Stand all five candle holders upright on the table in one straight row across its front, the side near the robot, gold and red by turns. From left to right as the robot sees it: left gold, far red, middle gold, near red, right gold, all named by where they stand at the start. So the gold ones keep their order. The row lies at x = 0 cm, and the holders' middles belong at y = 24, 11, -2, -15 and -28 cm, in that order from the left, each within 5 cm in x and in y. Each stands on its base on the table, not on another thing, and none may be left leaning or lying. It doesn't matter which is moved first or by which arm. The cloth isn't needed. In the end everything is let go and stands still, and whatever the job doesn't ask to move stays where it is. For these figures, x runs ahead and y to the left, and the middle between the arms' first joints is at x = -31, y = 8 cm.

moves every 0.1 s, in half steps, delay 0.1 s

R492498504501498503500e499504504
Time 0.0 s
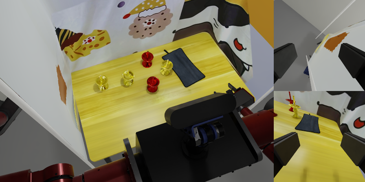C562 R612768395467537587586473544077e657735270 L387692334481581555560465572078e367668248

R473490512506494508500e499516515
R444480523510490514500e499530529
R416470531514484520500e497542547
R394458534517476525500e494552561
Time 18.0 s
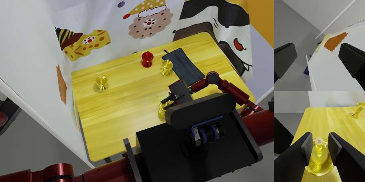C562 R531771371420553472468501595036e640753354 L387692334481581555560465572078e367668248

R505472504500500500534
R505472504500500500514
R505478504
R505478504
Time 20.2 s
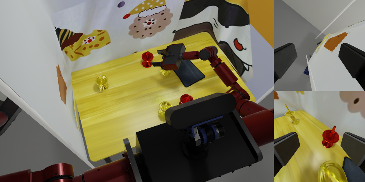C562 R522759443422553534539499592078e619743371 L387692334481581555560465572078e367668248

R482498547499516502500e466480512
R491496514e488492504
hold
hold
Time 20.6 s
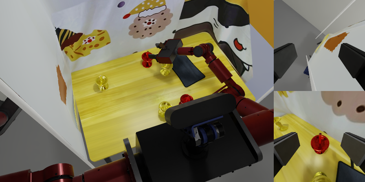C562 R520759452426553542549500587078e613739373 L387692334481581555560465572078e367668248

hold
hold
R492510504500500500477
R487520508501500498477
R485520508499498497491
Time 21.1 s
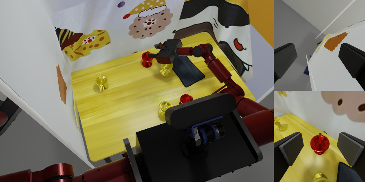C562 R519760453426553542549500587060e612739373 L387692334481581555560465572078e367668248

R483520507
R484520509
R485518508
R485518508500500500476
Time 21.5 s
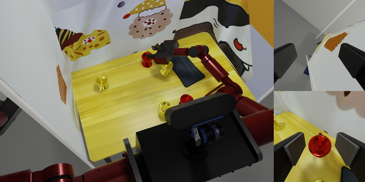C562 R515765455426553541549500587056e609736374 L387692334481581555560465572078e367668248

R485520508500500500476
R485518506500500500491
R485516506
R487514506
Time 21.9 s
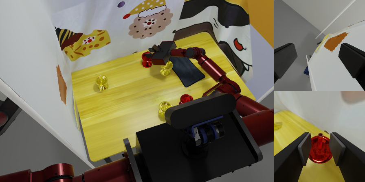C562 R512769457426553541549500587033e606734375 L387692334481581555560465572078e367668248

R490512505
R491512503
R491510503
R495504503500500500468
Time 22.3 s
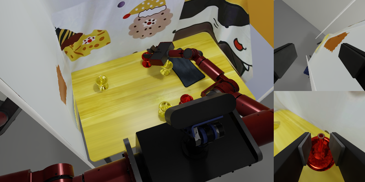C562 R510772458426553541549500587032e604732376 L387692334481581555560465572078e367668248

R498500499500500500468
R500500500500500500485
R500500500500500500493
R500500500500500500493
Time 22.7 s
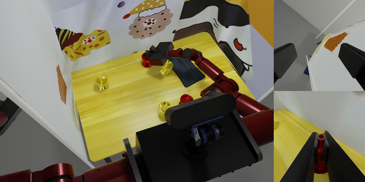C562 R510772458426553541549500587007e604732376 L387692334481581555560465572078e367668248

R500500500500500500493
R500488500
R500476500
R500472500
R499472502
R501478503
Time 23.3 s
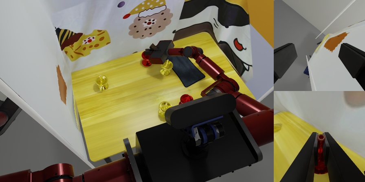C562 R510767458426554541549501587007e604732377 L387692334481581555560465572078e367668248

R501490503
hold
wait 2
R498500493500496500493e501504498
R491502470501490498494e505512491
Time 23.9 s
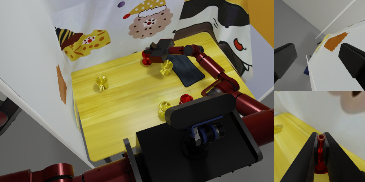C562 R510765458426554541549500587007e604732377 L387692334481581555560465572078e367668248

R483502439503484499493e511526480
R475506405503476499493e514536471
R468510369501466496494e517542463
R466512337501458496493e518544458
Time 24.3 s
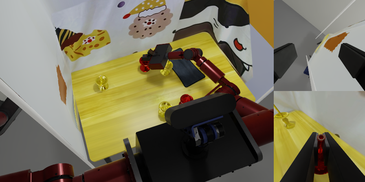C562 R505765441421554529534499594007e606737372 L387692334481581555560465572078e367668248

R467510310501454498494e522546453
R474510289500450500494e522544448
R485504282497448501494e522540448
R499500291496452501494e518534453
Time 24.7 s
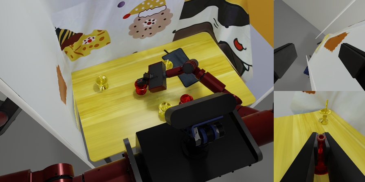C562 R498766398416554499497498600007e610746363 L387692334481581555560465572078e367668248

R510498315497458501494e517528457
R513496356497468501494e513520467
R509496417497482501494e508512482
R505498468499492502494e504504493
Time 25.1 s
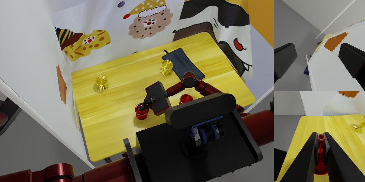C562 R500765363419553474470500595007e613751355 L387692334481581555560465572078e367668248

R501500496
hold
hold
hold
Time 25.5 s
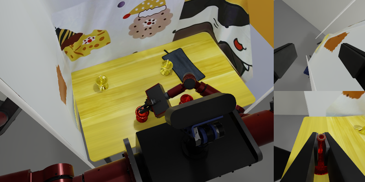C562 R500765361420553473468500595007e614751354 L387692334481581555560465572078e367668248

R500514500498502499507
R500526500
R501528498
R501516498
R501512498
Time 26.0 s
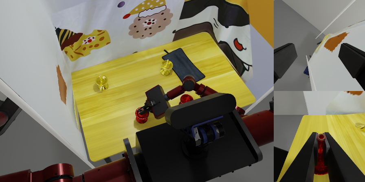C562 R500769361419553473469501595007e615752352 L387692334481581555560465572078e367668248

R501514498
R501510498
R500508500
R500504500501500498520
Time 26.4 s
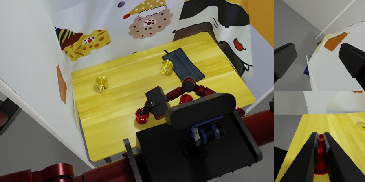C562 R500771361419553473469501595007e615753352 L387692334481581555560465572078e367668248

R501502498501500498520
R500500500500500500507
hold
hold
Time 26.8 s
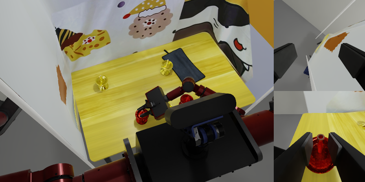C562 R500772361420553473469501595027e615753352 L387692334481581555560465572078e367668248

hold
R502488501500500500540
R504476501500500500540
R505472504500500500534
R505472504500500500514
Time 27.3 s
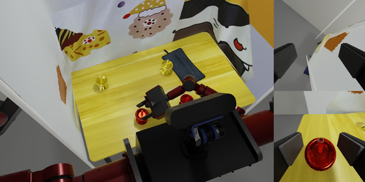C562 R501769361420553473468501595069e615752353 L387692334481581555560465572078e367668248

R505478504
R506480502
R506476502
R505472504
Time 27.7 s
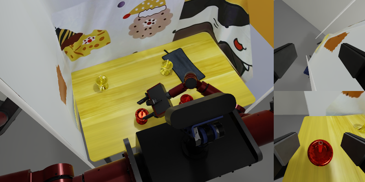C562 R502764361420553473468501595078e615751355 L387692334481581555560465572078e367668248

R505472504
R503478503
R501490503
hold
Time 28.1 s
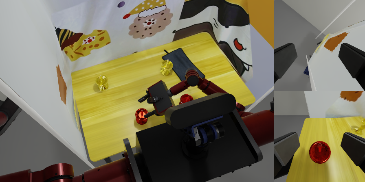C562 R503759362420553473468501595078e615750357 L387692334481581555560465572078e367668248

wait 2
R507502534499510502500e513504500
R536506626496538505500e542510501
R584512727496570507500e573514503
R641512782499586508500e592512502
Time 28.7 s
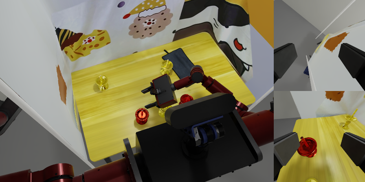C562 R509759382414550490489502599078e621751357 L387692334481581555560465572078e367668248

R687502778503586509500e596508498
R691494727506574508500e582504494
R636494635505546504500e553500494
R554500546502516501500e520500498
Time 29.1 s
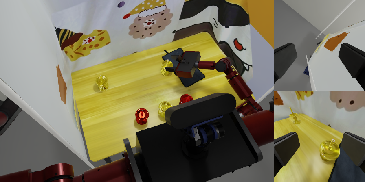C562 R544759434420544541545500589078e638753357 L387692334481581555560465572078e367668248

R510502508
hold
hold
hold
R492510504500500500477
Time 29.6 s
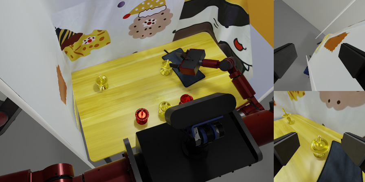C562 R548759438421543544549500587078e640753356 L387692334481581555560465572078e367668248

R485518506498500499477
R483520507498500499491
R485520508
R483522507
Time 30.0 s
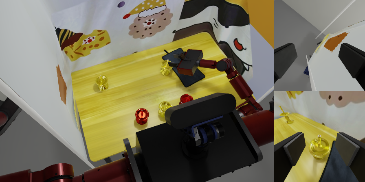C562 R546762439422544544549501587056e638753357 L387692334481581555560465572078e367668248

R485518506
R485518506500498500476
R485520508500500500476
R485518506500500500491
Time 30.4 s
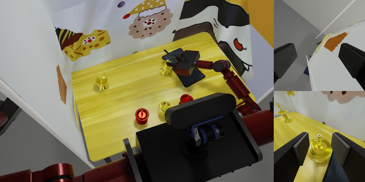C562 R543767441422544544549500587037e635753357 L387692334481581555560465572078e367668248

R486516504
R488516504
R488514504
R488512504
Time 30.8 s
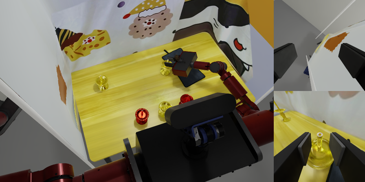C562 R540770442422544544549500587033e633753357 L387692334481581555560465572078e367668248

R491508503
R496504501500500500467
R498500499500500500467
R500500500500500500485
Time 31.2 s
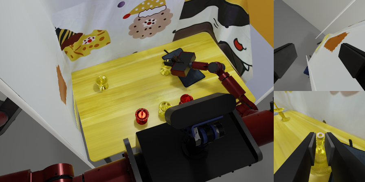C562 R539772443422544544549500587011e632753358 L387692334481581555560465572078e367668248

R500500500500500500494
R500500500500500500494
R500500500500500500494
R500488500
R500476500
R499472502
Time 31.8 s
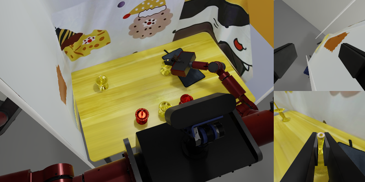C562 R539770443422544544549501587007e632753358 L387692334481581555560465572078e367668248

R499472502
R500476500
R500488500
hold
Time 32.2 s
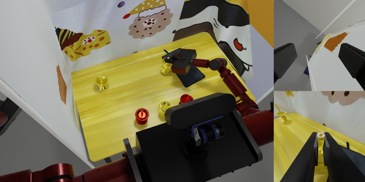C562 R538765443422544544549500587007e632752360 L387692334481581555560465572078e367668248

hold
hold
R504500493497500501494e502504494
R518502470496496505494e508516471
R538502443495494509494e514530439
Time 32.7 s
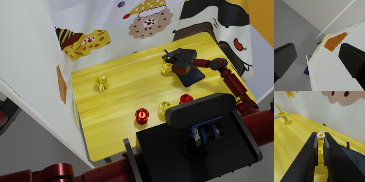C562 R539765441421544543548502588007e633753357 L387692334481581555560465572078e367668248

R562502422494496511494e519538412
R587502411496498511494e524538390
R612504405497500508494e528532374
R631506399e528520366
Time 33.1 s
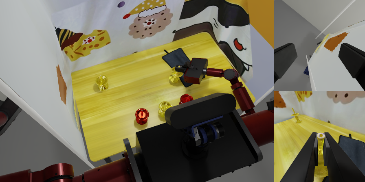C562 R555764424416539539545507589007e637760338 L387692334481581555560465572078e367668248

R638506399503506497494e526508365
R632506403505508491494e524496371
R614506412502506488494e521488393
R589504431501504490494e514486420
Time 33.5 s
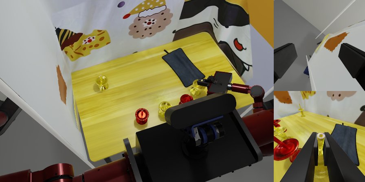C562 R583765402419541542547503588007e642761312 L387692334481581555560465572078e367668248

R552502458503504492494e508488450
R518502485e503494480
R504500495
hold
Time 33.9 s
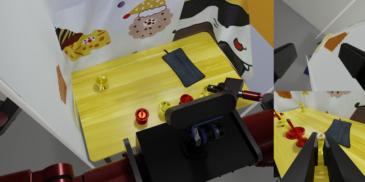C562 R593765395422544544549500587007e644759302 L387692334481581555560465572078e367668248

hold
hold
R500514500500498500507
R500524500
R500528500
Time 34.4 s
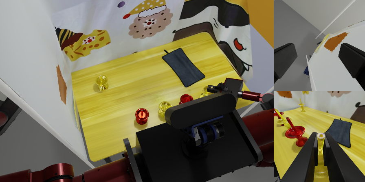C562 R593767395422544544549500587007e644759302 L387692334481581555560465572078e367668248

R500516500
R500510500
R500512500
R500512500
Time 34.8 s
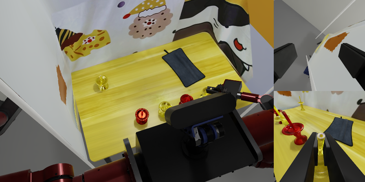C562 R593770395421544544549500587007e643759301 L387692334481581555560465572078e367668248

R500508500
R500504500499500502520
R500502500499500502520
R500500500498500499507
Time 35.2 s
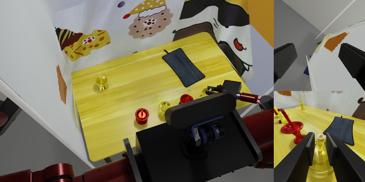C562 R593772395421543544549501587023e643759300 L387692334481581555560465572078e367668248

hold
hold
hold
R505490497500500500540
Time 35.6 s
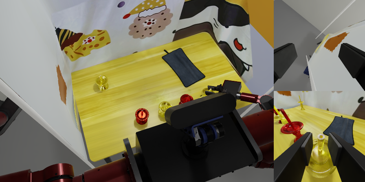C562 R593772395421544543549501587027e643759300 L387692334481581555560465572078e367668248

R508480494500500500540
R511476493500500500534
R513476494500500500514
R513476494
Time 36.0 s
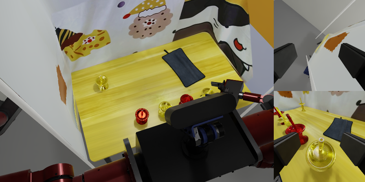C562 R594767394421543543548501588076e645759301 L387692334481581555560465572078e367668248

R513476494
R509486497
R508486496
R510478495
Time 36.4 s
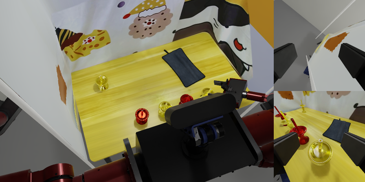C562 R597763393421543543548501588078e647759301 L387692334481581555560465572078e367668248

R512476496e527494503
R512476496e529492501
R513478492
R513476494
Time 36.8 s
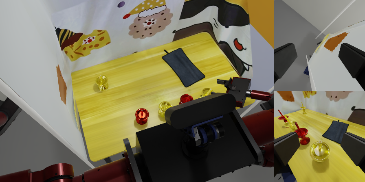C562 R599758391421543543548501587078e652758302 L387692334481581555560465572078e367668248

R508484496
R503496499
hold
hold
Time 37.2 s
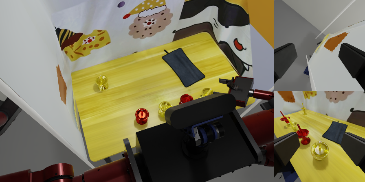C562 R600755391421544543548501588078e654757302 L387692334481581555560465572078e367668248

hold
L502504501499500497500e500502500
L504520499498496493500e497508501
L509540499494492485500e497516503
L513556498490488480500e496524507
L517574493487484475500e494530506
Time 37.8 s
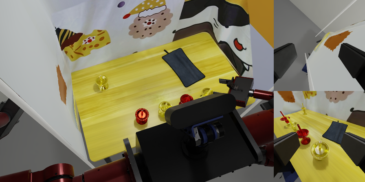C562 R600755391421544543548501587078e654757302 L388698334485584552553463576078e366671248

L523590489483480469500e494538500
L528598480482476465500e494542498
L531606470479472463500e497548491
L534610461473466461500e499548489
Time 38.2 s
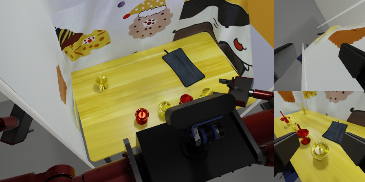C562 R600755391421544543548501587078e654757302 L394717331499592540530462587078e365679248

L538614450471462461500e502546482
L542612438469460462500e505546472
L545604429466456463500e506540468
L545598422463454466500e510534465
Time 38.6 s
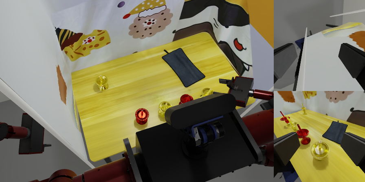C562 R600755391421544543548501587078e654757302 L402740320517596522492479597078e366688244

L545588416460454469500e511528461
L545578412461452472500e514520458
L543568411462452476500e516514453
L541558408458456480500e514504458
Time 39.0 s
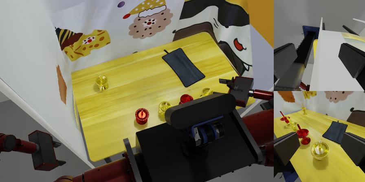C562 R600755391421544543548501587078e654757302 L412758303534594505456512589078e368694235

L538546413461458485500e515496463
L534538419464462488500e515492463
L530530424466466488500e513490468
L524520436471472492500e511490474
